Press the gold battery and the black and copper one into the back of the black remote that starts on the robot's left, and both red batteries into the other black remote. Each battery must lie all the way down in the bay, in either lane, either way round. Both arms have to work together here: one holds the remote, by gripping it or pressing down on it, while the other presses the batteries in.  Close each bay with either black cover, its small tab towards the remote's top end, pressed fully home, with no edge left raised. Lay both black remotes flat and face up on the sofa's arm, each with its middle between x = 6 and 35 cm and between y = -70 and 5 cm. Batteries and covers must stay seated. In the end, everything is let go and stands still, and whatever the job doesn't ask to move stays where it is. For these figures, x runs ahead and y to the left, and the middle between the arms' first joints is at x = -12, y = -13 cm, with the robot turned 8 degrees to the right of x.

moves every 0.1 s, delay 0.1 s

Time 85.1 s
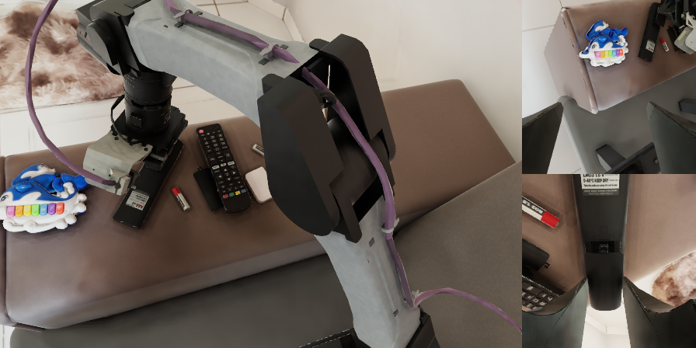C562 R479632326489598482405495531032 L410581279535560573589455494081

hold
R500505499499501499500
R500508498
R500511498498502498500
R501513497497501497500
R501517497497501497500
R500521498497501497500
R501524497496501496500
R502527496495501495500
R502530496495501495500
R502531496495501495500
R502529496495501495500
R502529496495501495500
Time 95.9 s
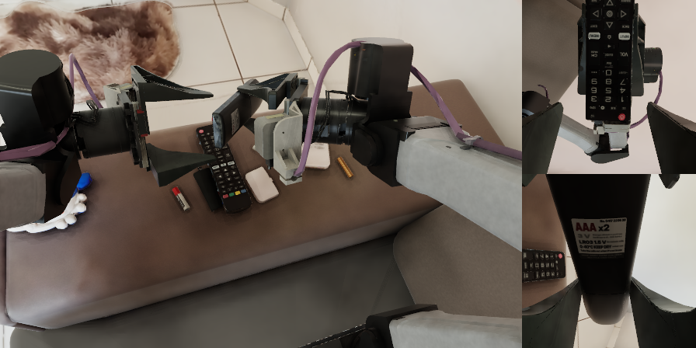C562 R509607331407530522487419557045 L498597319592510537487418555081

R500496501 L512499511501497500500
R500497502 L510499510501497500500
R500498502 L509499510501497500500
R500498502 L509498510501497500500
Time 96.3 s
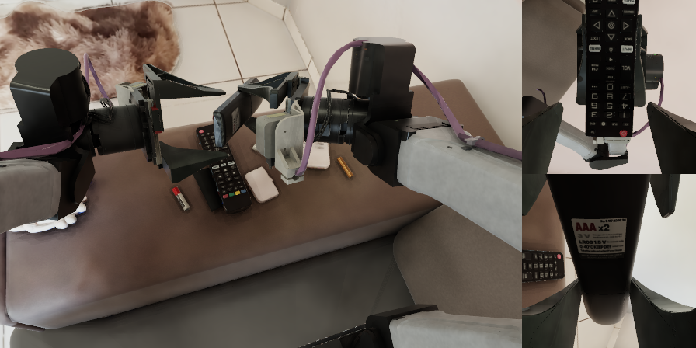C562 R509606331407529522488418556045 L502598320592510537487418556081

R500498501 L509498510501497500500
R500498501 L507498509
R500498502 L504498507
R500499501 L502497506
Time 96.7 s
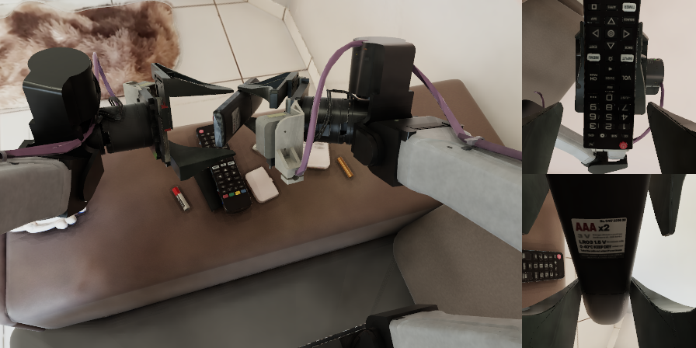C562 R509606331407529522488418556045 L504598321592511538487418556081

R500499501 L502497506
R500498501 L502497505
L502497505
R500498501 L502498504
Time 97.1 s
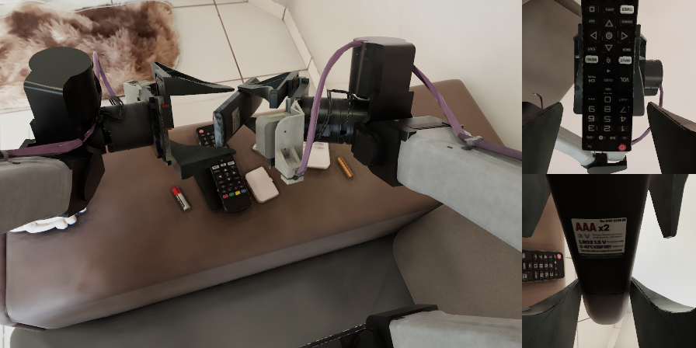C562 R509606331407529522488418556045 L504598322592510539486418555081

R500499501 L501499503
R500499501
hold
hold
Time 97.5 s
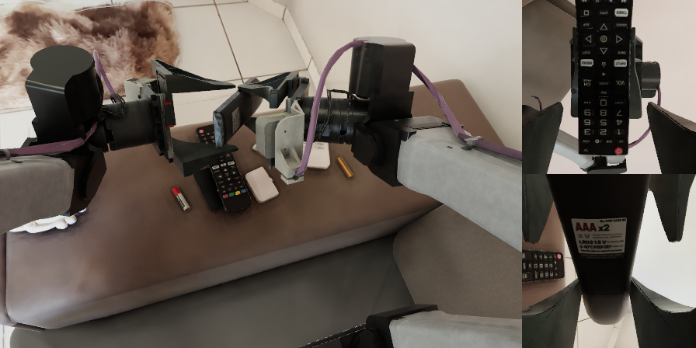C562 R509606331407529522488418556045 L504597323591510540485418555081

hold
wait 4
L500500499500500500460
L500500500500500500460
L500500499500500500466
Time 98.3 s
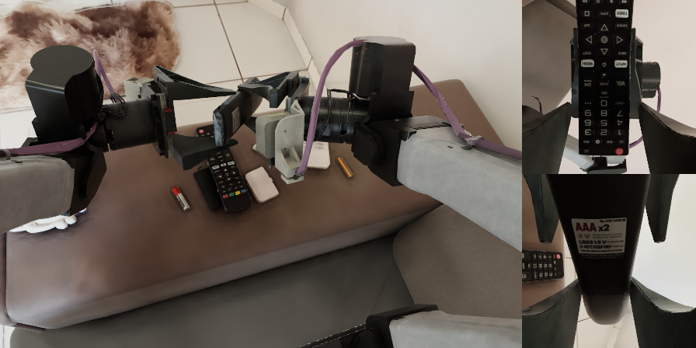C562 R509606331407529522488418556045 L504597323591510540485417555055

L500500499500500500484
L500500499500500500485
L500500499500500500485
R500500500500500500524
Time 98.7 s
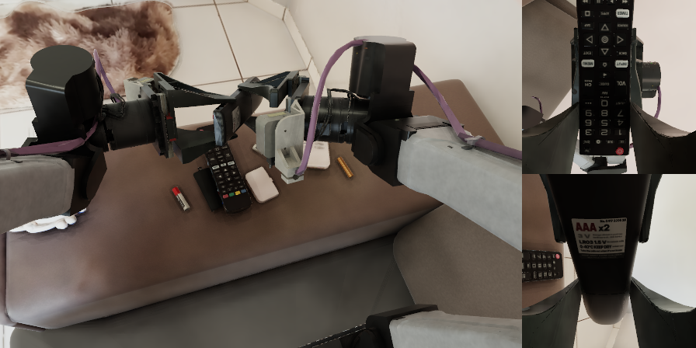C562 R509606331407529522488418556045 L504597323591510540485417554045

R500500500500500500524
R500500500500500500518
R500502500
R500503500
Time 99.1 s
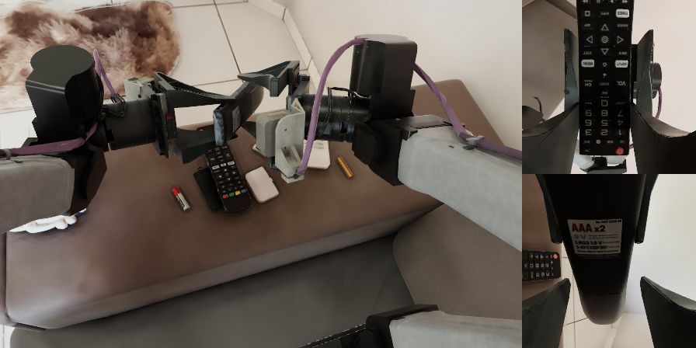C562 R509605331407529522488418555067 L504597323591510540485417554045

R500503500
R514499496498501500500
R528495493498502500500
R532490492499501500500
R516490493498504499500 L493504495504502507490
R502495495495508499500 L486508490508503514490
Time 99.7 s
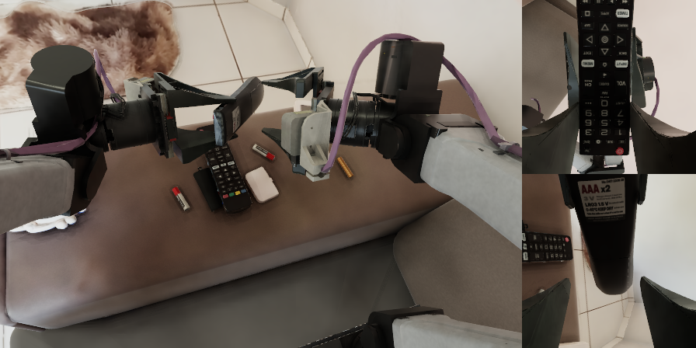C562 R517606330408532525490422561067 L504597323591510540485417554045

R496504495488514498500 L481504486517505519490
R495517494480519496500 L478488486529507520490
R496528493474522496500 L478483489534508520490
R498531495473525495500 L479486490534509521490
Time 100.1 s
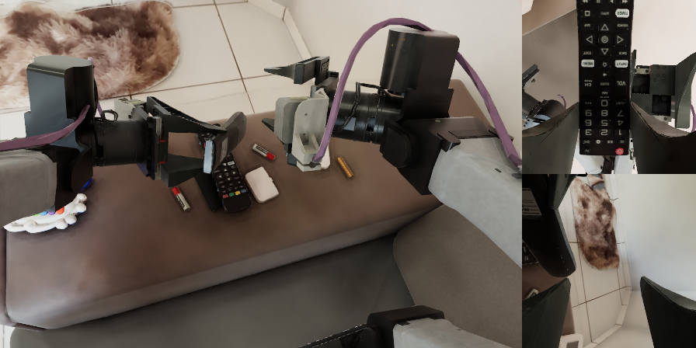C562 R516600330412533534495423564067 L501607316589529534503420560045

R500531496474526495500 L478492491532509522490
R501530496474526495500 L477494492531509523490
R502529497475527495500 L477494493531509523490
R501525498476527495500 L477493493531509523490
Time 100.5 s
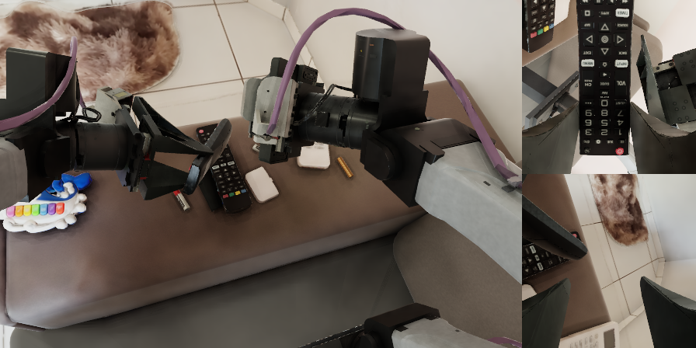C562 R514605328422545542507439579067 L496609310585542532526414544045

R500519501478527495500 L476494493529508523490
R500517503479527495500 L476496493527508523490
R500519502479527495500 L475499491525508523490
R500520501480527494500 L475503488522507523490
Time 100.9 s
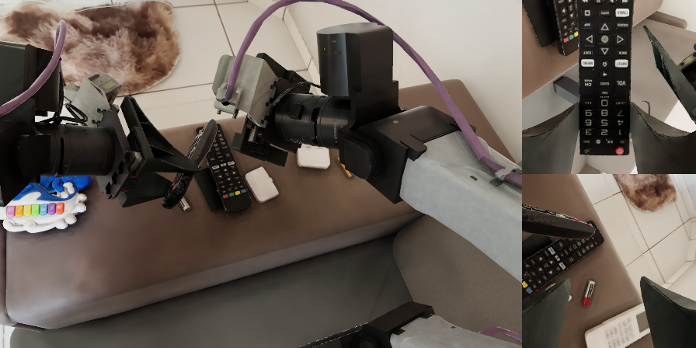C562 R512609326434558548523456587067 L491609306577553536548415522045

R500519501480526494500 L476507485520507524490
R499517502481526494500 L476509483518507524490
R499516502482526495500 L476510483518507524490
R498516500482526495500 L477510483517508524490
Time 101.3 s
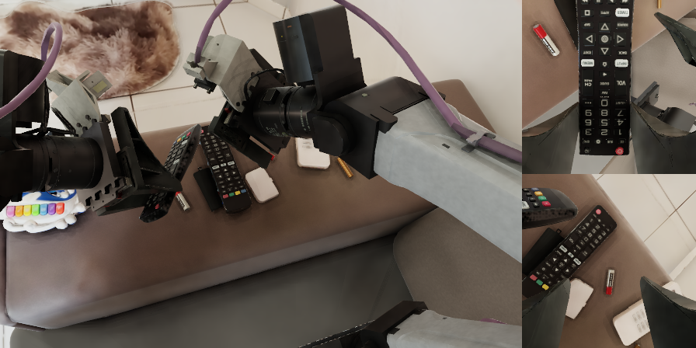C562 R511613325449572548541471587067 L485611301566563541567426504045

R498516499482526495500 L477510482517507524490
R496516499483525495500 L476510483516507524490
R496516499483525495500 L477510483516507524490
R496516499483525494500 L477509485516508524490
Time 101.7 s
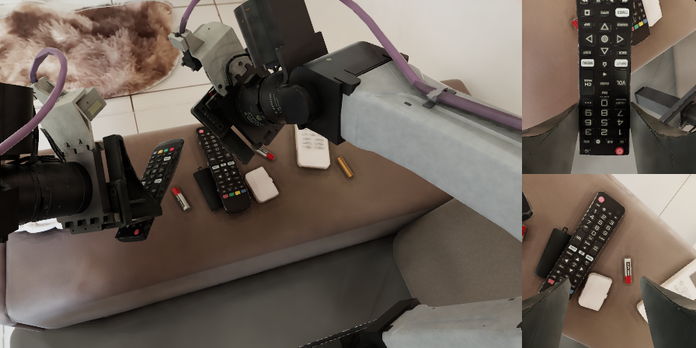C562 R509615325463583543559485580067 L479615295553570548582444491045

R495516499483525494500 L477510484516507524490
R494516498484524495500 L477509485516507525490
R494516497484524495500 L477510485516507525490
R494516497483524494500 L476510486515507525490
